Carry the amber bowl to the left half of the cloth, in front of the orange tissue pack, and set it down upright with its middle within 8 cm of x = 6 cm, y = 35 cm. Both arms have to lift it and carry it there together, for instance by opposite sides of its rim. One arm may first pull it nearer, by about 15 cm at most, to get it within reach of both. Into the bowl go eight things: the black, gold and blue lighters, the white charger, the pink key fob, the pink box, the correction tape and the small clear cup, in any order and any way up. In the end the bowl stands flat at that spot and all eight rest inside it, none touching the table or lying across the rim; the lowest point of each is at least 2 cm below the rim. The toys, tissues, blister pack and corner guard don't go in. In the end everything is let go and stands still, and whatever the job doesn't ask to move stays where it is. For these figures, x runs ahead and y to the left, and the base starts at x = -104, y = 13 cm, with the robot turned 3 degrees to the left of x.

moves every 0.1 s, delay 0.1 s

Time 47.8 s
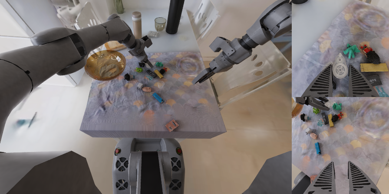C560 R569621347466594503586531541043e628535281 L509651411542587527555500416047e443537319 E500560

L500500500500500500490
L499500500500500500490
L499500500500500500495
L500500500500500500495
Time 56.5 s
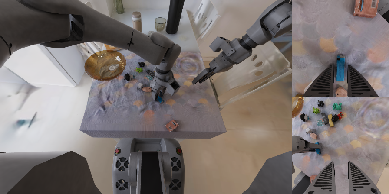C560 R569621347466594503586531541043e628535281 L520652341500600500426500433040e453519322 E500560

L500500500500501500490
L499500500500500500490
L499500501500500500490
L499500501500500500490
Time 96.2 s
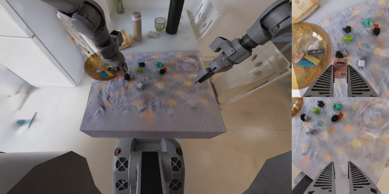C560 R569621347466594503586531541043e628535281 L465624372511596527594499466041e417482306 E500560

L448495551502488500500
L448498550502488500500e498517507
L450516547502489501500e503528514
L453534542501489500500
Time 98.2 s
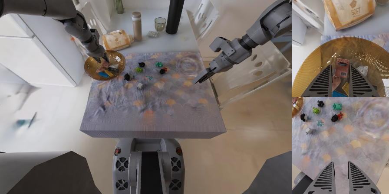C560 R569621347466594503586531541043e628535281 L428644409502594534600500496052e424508317 E500560

L504496496
L508492493
L520479485500502500500
L530469477499503500500
L540463470498505499500
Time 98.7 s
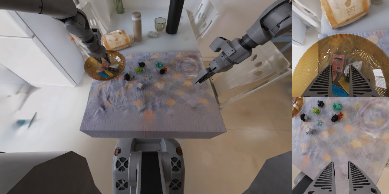C560 R569621347466594503586531541043e628535281 L434640404501594533600501494052e421504315 E500560

L545461467498507499500
L550471462497510500500e487480487
L553480459496512501500e493488493
L552496453494514501500
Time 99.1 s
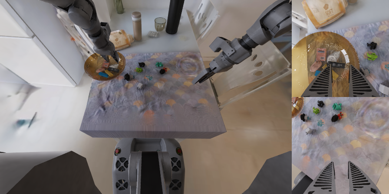C560 R569621347466594503586531541043e628535281 L453627391505595530598500483052e416493310 E500560

L553501453494515501500
L555508454494515502500
L555513455495514502500
L550518458496512502500e520513513
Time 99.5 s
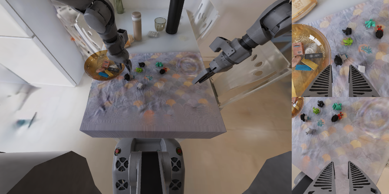C560 R569621347466594503586531541043e628535281 L474628373508597521593500464052e420492312 E500560

L546520462496510502500e520517513
L531519470496507502500
L520513480497505501500
L509505491
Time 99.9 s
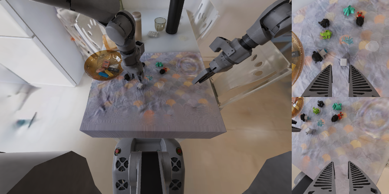C560 R569621347466594503586531541043e628535281 L489635361508598516588500452052e427496316 E500560

L504502496
L502501498
L501500498
hold
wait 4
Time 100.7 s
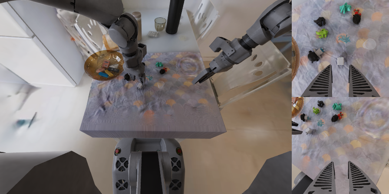C560 R569621347466594503586531541043e628535281 L491635359508599515587500451052e428497316 E500560

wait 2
L501505501500500500495
L502511503500500500495
L504524505
L504533506
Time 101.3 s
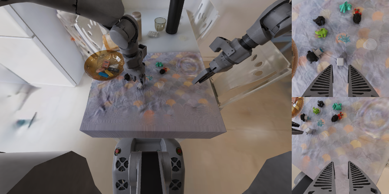C560 R569621347466594503586531541043e628535281 L492638360509599515587500451047e430499317 E500560

L503532503
L501527502
L501519501
L500513500e500512501
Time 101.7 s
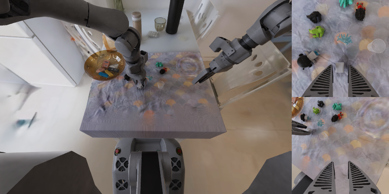C560 R569621347466594503586531541043e628535281 L493648362509598515587500451047e433506319 E500560

L499507500e498508500
L497504500
L497502501
L497502501
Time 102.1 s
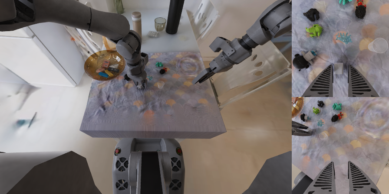C560 R569621347466594503586531541043e628535281 L494650362509599515587499451047e433508320 E500560

L497502501
L497501501
L498501501
L498501501
L498501501
L498501501
L498501501
L498501501
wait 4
L500500500500501500495
L500500500500501500495
L501500499500500500490
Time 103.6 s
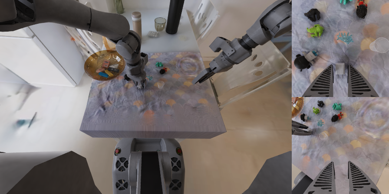C560 R569621347466594503586531541043e628535281 L493651362508599515587500451043e433508320 E500560

L501500500500500500490
L501500500500500499490
L501500499500500499490
L500500499500500500490
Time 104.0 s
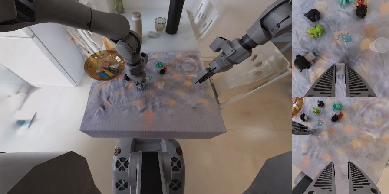C560 R569621347466594503586531541043e628535281 L493651362508598515587500450028e433508320 E500560

L501500499500500500490
L501500500500499500495
L501500500500499500495
L499495499500499499495
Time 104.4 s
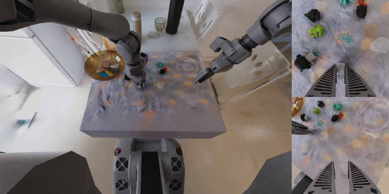C560 R569621347466594503586531541043e628535281 L493651362508598516587501450026e433508320 E500560

L498490500500499499505
L492473504
L487459507500498499500
L476448515501494499500
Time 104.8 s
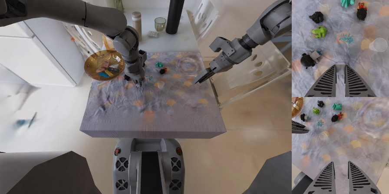C560 R569621347466594503586531541043e628535281 L490645363508598515587500451026e430504318 E500560

L467445520502491499500
L453460528504486498500e459486479
L444476533505482497500e456499478
L436493530505480498500
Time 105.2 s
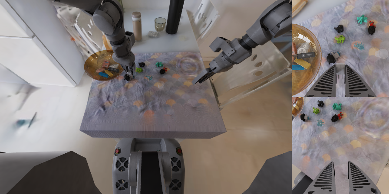C560 R569621347466594503586531541043e628535281 L475627372507598520593500464026e418496312 E500560

L436497533506479498500
L435499534506479498500
L435499535506479499500
L436505533505479500500
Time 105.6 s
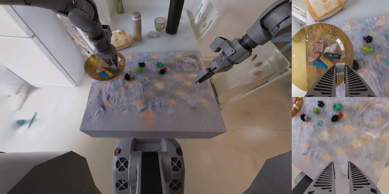C560 R569621347466594503586531541043e628535281 L450626385503596529600500491026e407498305 E500560

L437511532505479500500
L447526525504483500500e494522500
L457538520503486500500e499528505
L473538510502491499500
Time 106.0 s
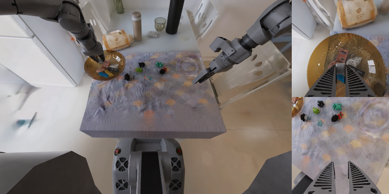C560 R569621347466594503586531541043e628535281 L427632397493593536599501516026e404504304 E500560

L485530506501495500500
L493518504
L497511503501498500500
L499505502
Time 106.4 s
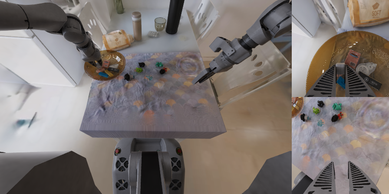C560 R569621347466594503586531541043e628535281 L421642399491593536597501523026e405510306 E500560

L500502501
hold
hold
hold
L501500500500500499538
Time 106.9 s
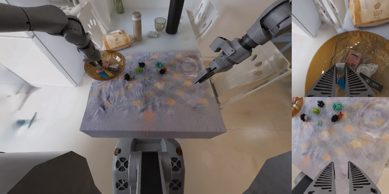C560 R569621347466594503586531541043e628535281 L420643400490593537597500524026e405511306 E500560

L501500500500500499538
L500500500500500500524
hold
hold
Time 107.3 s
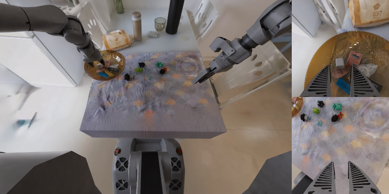C560 R569621347466594503586531541043e628535281 L421643400491592537597500524062e405511306 E500560

hold
hold
L505497497499501500500
L511494495499502500500
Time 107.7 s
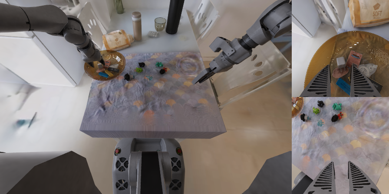C560 R569621347466594503586531541043e628535281 L421643400491593537597500524062e405511306 E500560

L528485489499504499500
L541478484499505499500
L552471483499507499500
L558468481499508499500
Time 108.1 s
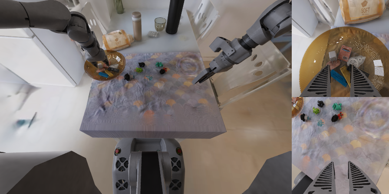C560 R569621347466594503586531541043e628535281 L432637394493593535598501518062e405508305 E500560

L563472480498512499500
L566478479498515499500
L568490476496518499500
L569499475495521499500
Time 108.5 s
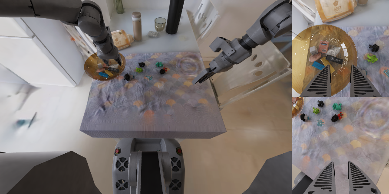C560 R569621347466594503586531541043e628535281 L456629386499594533600501501062e408503307 E500560

L570504474495523500500
L568505475496523501500
L568506475496523501500
L568506475495523501500
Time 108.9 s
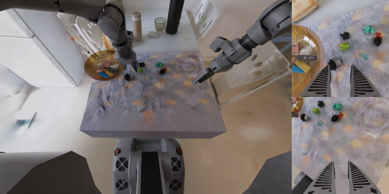C560 R569621347466594503586531541043e628535281 L483630376508596526596500471062e420502314 E500560

L568506475495523502500
L568506474496523502500
L564505475497520502500
L558504476497517502500
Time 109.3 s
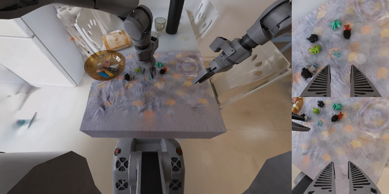C560 R569621347466594503586531541043e628535281 L508632367512598517582500443062e438502320 E500560

L542502483498512501500
L528501488498508501500e523508501
L513500494499504501500e510507501
L503502496
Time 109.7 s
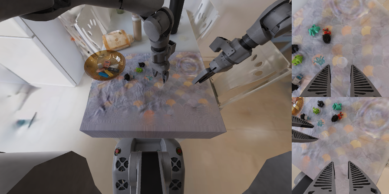C560 R569621347466594503586531541043e628535281 L523633362512598513573500432062e451504321 E500560

hold
hold
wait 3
L502505501
L503510502
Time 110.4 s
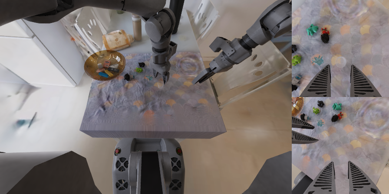C560 R569621347466594503586531541043e628535281 L523634362512598513572500431062e453506321 E500560

L506522502
L507531503
L506531501
L505526499
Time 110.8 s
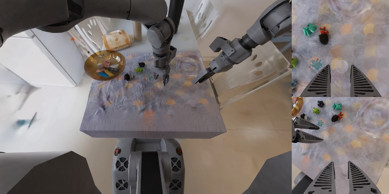C560 R569621347466594503586531541043e628535281 L525642364512598513572501431062e456511322 E500560

L503517499e503514500
L503511499e501511500
L501506498
L500503499
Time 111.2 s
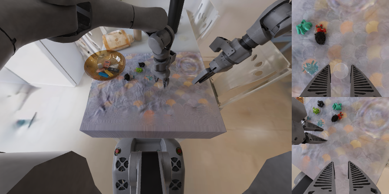C560 R569621347466594503586531541044e628535281 L526648364512598513572500431062e458516322 E500560

hold
hold
L502499498
L502499499
L501500499
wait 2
L501500499500499499495
L501500499500499499495
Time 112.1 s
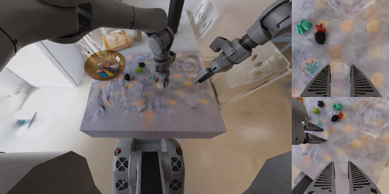C560 R569621347466594503586531541044e628535281 L526648364512598513572501431061e458516322 E500560

L500500500500499500494
L501499499499500500494
L501500499499500500494
L501500499500500499494
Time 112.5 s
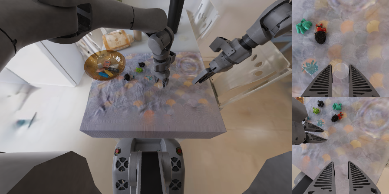C560 R569621347466594503586531541044e628535281 L526648364512598513573500431051e458516322 E500560

L501499499500500499494
L500499500500500500494
L500499501500500500494
L500500501500500500494
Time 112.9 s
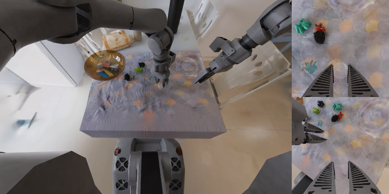C560 R569621347466594503586531541044e628535281 L526648363512598513572500431044e458516322 E500560

L500500501500500500495
L500499501500500500507
L499495501
L497490502
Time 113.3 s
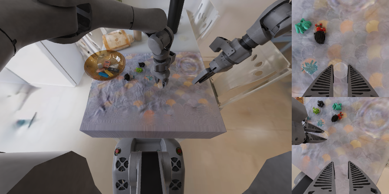C560 R569621347466594503586531541044e628535281 L526648364512598513572500431043e457515322 E500560

L490475506500499499500
L483463509500498499500
L470454517502496499500
L461451522502495499500
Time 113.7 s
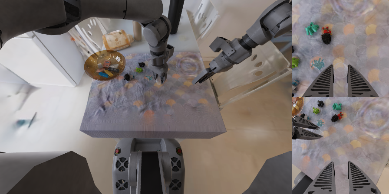C560 R569621347466594503586531541044e628535281 L521638366513598513573499432043e451510322 E500560

L449462529503493498500
L442474532503491497500e448492491
L438485533504489497500e448501489
L435494530503489498500
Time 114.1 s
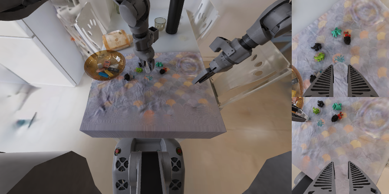C560 R569621347466594503586531541044e628535281 L502624377514597519580500439043e434503319 E500560

L436495530503489497500
L437494531504489497500
L437494531504489497500
L438493532504489497500
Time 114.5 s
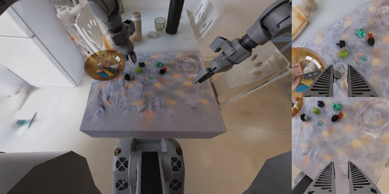C560 R569621347466594503586531541044e628535281 L477623389514596526587500451043e419504314 E500560

L439504532504489498500
L441516531504490498500e481517491
L453532522503492498500e488525496
L463547512501493498500
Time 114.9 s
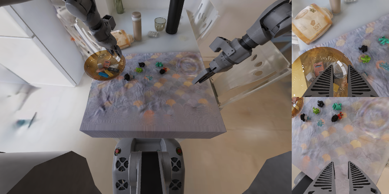C560 R569621347466594503586531541044e628535281 L454625403513593534593501463043e411507310 E500560

L478540507500496499500
L485529505500497500500
L494517503
L496511501
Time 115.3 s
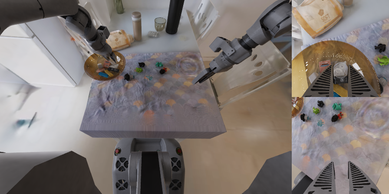C560 R569621347466594503586531541044e628535281 L445637406512593535595500468043e411514310 E500560

L499505501
L500503500
hold
hold
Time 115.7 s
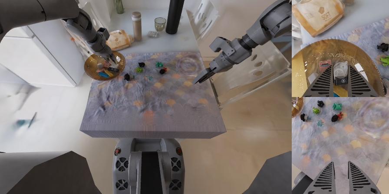C560 R569621347466594503586531541044e628535281 L444640406512593535595500469043e411515311 E500560

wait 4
L500500500500500499514
L500500500500500499513
L499500500500500500509
hold
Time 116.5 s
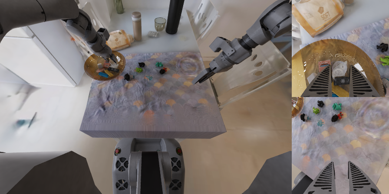C560 R569621347466594503586531541044e628535281 L444640406513593535595499469055e411515311 E500560

hold
hold
L498493500
L498487499
L495472491
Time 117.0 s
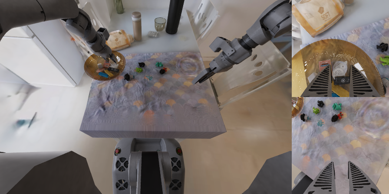C560 R569621347466594503586531541044e628535281 L444639406512593535595500468056e410514310 E500560

L493461483
L488457478
L485458475
L488469481
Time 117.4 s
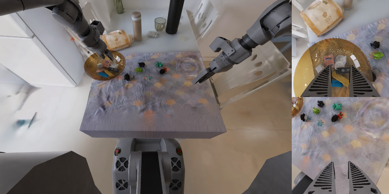C560 R569621347466594503586531541044e628535281 L441626398512593535595500468056e402508303 E500560

L492479488e485495483
L498489494
L499498495
L501500498
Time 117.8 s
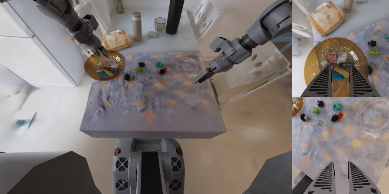C560 R569621347466594503586531541044e628535281 L438619394512593536595500468056e397506297 E500560

L502499499
L502499499
L502499499
L502499499
L502499499
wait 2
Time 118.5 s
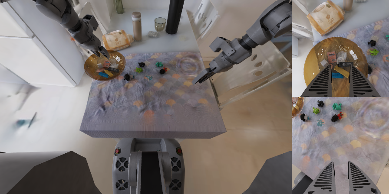C560 R569621347466594503586531541044e628535281 L438619394512593535595500468056e397506297 E500560

hold
hold
hold
hold
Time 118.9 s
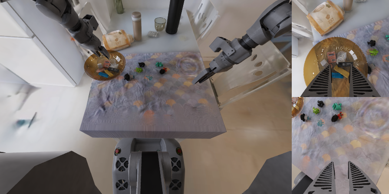C560 R569621347466594503586531541044e628535281 L438619394512593535595499468056e397506297 E500560

hold
hold
hold
hold
